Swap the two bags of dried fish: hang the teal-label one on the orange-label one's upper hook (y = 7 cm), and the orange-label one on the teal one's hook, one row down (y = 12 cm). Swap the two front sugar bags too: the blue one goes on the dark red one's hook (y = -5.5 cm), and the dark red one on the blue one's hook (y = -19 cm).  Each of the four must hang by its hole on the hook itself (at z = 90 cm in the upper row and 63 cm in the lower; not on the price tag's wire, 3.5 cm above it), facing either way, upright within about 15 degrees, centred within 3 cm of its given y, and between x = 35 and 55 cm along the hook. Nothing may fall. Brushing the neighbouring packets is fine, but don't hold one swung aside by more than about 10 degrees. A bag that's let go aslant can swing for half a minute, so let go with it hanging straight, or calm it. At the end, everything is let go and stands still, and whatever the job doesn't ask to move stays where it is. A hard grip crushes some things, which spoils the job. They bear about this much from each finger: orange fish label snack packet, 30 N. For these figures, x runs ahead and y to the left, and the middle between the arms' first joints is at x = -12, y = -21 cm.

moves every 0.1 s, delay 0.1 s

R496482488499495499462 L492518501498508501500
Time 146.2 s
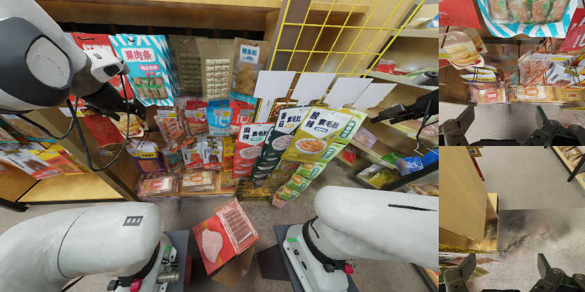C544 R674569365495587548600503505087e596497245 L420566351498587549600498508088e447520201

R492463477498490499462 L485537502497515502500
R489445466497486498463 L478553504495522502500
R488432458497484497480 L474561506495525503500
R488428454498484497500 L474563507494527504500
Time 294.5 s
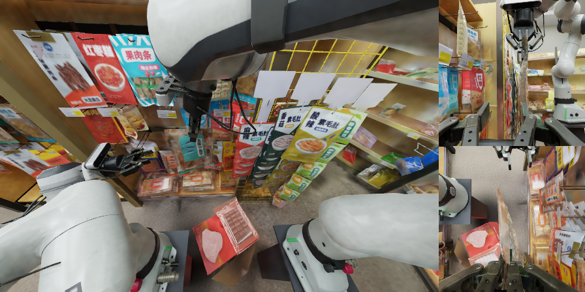C544 R475578334483599503496496600004e578496256 L430601336597478513514502401050e371550226

R442544515497503502495 L497509496497504503500
R443537513496503503495 L497509498498503503500
R451525510495502505495 L496509499498503503500
R458518507494502505495 L496509499498502503500
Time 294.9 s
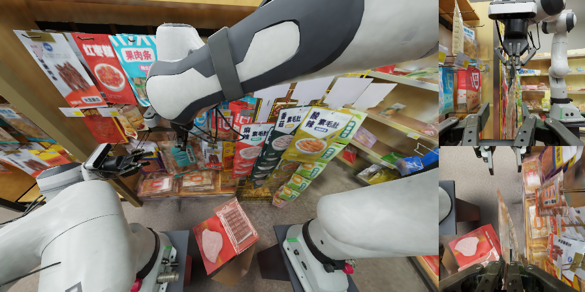C544 R463592338486599506498494600004e575496277 L430602335597479512512501401050e371550226

R470508504495502505495 L496507500
R478500500496502503495 L498503501
R485495498498501503495 L499500502
R489493498 L500499502
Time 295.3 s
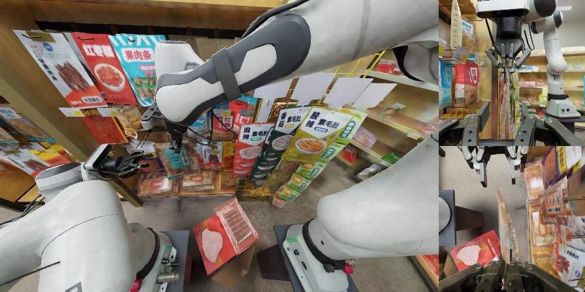C544 R458596340483599500498499600004e575497292 L429604334598481510511500401050e371552226

R492493498
R492494498
R493495499
R496497500
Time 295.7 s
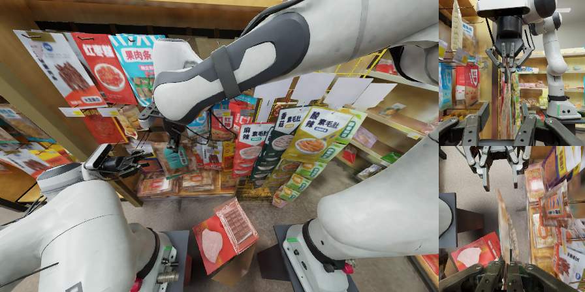C544 R456595339482598501499499600004e575498292 L429604335597480510511500401050e371554225

R498499501
hold
hold
hold
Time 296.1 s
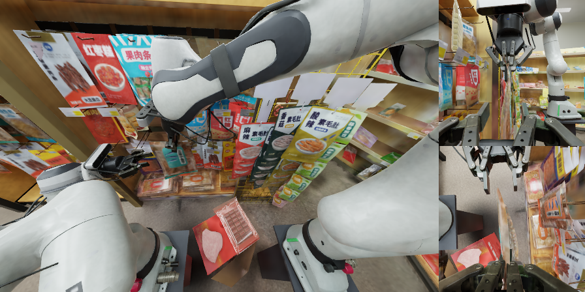C544 R456594339482598501499498600004e575498292 L429603335597480510511500401050e371554225

hold
hold
hold
hold
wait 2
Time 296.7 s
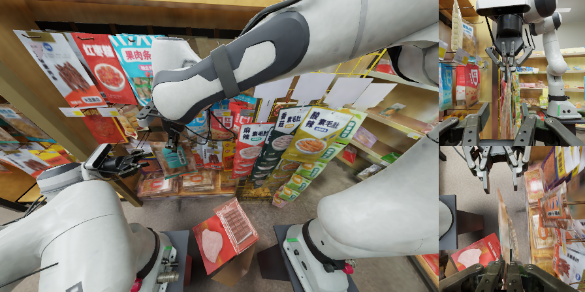C544 R456594339482598501499499600004e575498293 L429603335597480511511500401050e371554225

hold
hold
hold
hold
L502500500
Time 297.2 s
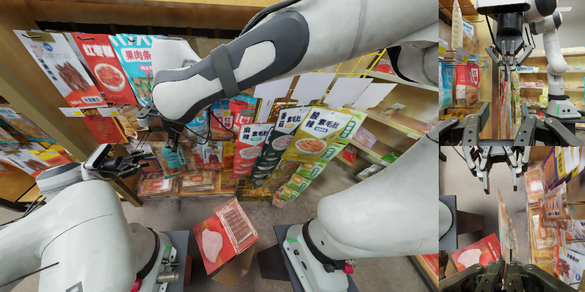C544 R456594339481598501499499600004e575498293 L429604335598481511511500401050e371553225

hold
hold
hold
hold
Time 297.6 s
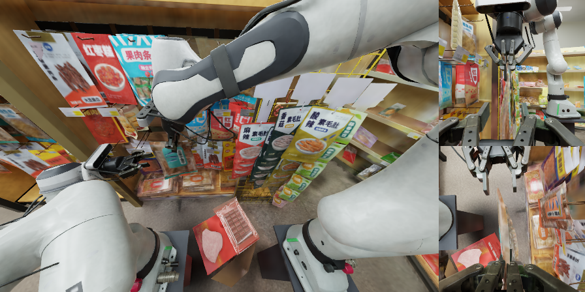C544 R456594339481598501499499600004e575498293 L429604335598481511511500401050e371553225

hold
L515499503
L531500505501500499500
L545500507502501498500
L552499508503501497500
L549498509503500497500e493517505
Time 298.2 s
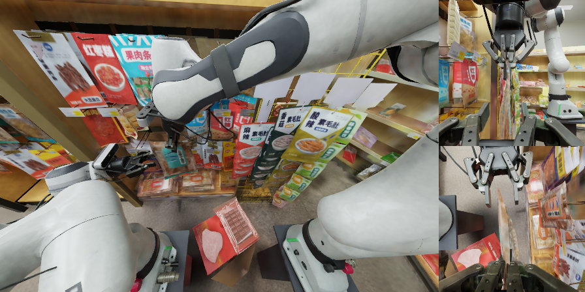C544 R456594339481598501499499600004e575498293 L440605336598482510510499400050e370553226

L543497509503499496500e492520504
L531495509503499495500
L522493508504498495500
L511493508504498495460
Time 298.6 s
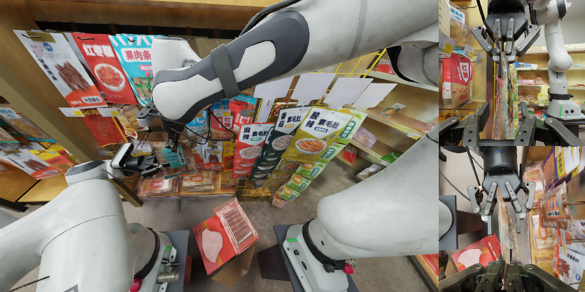C544 R456594339481598501499499600004e575498293 L452606337598483508508499400050e369554229

L505494507503498495460
L501494506503498495460
L500495506503498495466
L500494505503499495481
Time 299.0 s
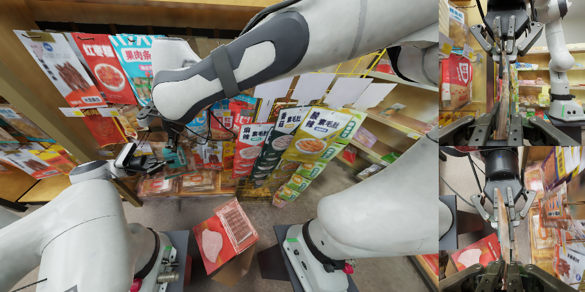C544 R456595339482598501499499600004e575498293 L453606338598483509509500400010e369555229

R501499502 L500494503503499495491
L500494503502499495491
L500494502502500496491
L500494502501500496492
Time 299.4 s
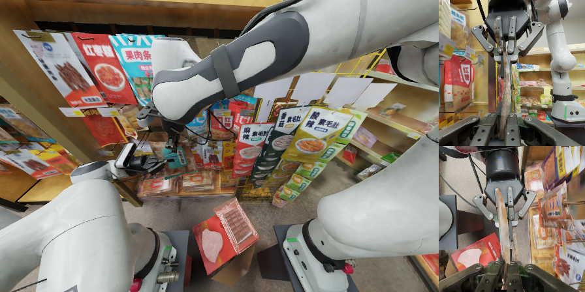C544 R456594339481598501499499600004e575498293 L453605338598481510511501401009e368557228

L500495501
L501496499
R501501498 L501497498
R501502497 L501497498
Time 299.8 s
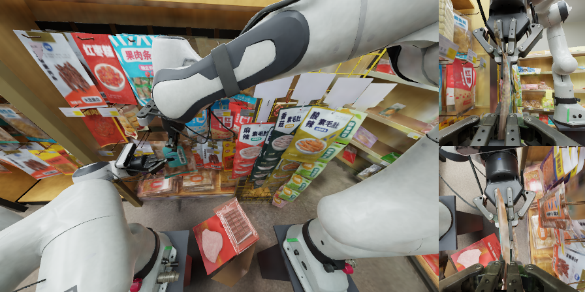C544 R456594340481598501500499600004e575498293 L452605339597478511511502401009e368559228

R501502497 L501497498
R501502497 L501497498
R501502497 L501497498
R501502497 L501497498
R501502497 L501498498
R501502498 L501498498
R501502498 L501498498
R501502498500500499535 L502498498
R501502498500500499535 L502498499
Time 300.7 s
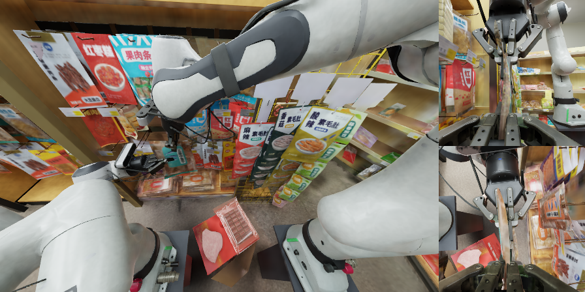C544 R455594340481598501499499600004e575498293 L452605339597478510511502401009e368559228

R501502498500500499535 L502498499
R502502498500500499523
R502502498500500499511 L497504505499498502492
R502502498 L496505506499497502492
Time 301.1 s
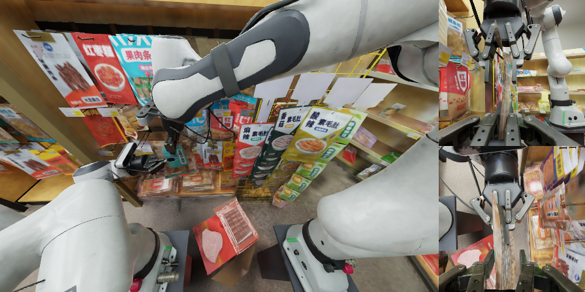C544 R455594340481598501499499600039e575498293 L454603337597477507508503400009e368559229

R502502498 L496505506499497502492
R502502498 L496505505499498502492
R502502499 L497503503
R502502500 L497502501
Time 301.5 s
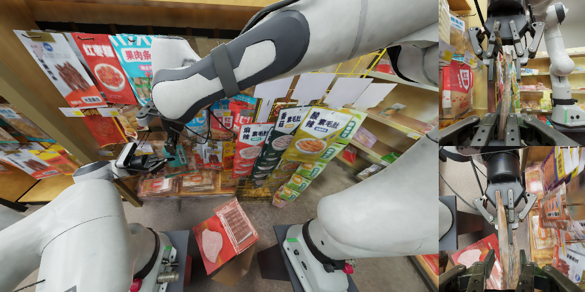C544 R455594339481598501499499600039e575498293 L453604339597478509510503401009e368559229

L498501500
L498501499
R504480500
R507460499
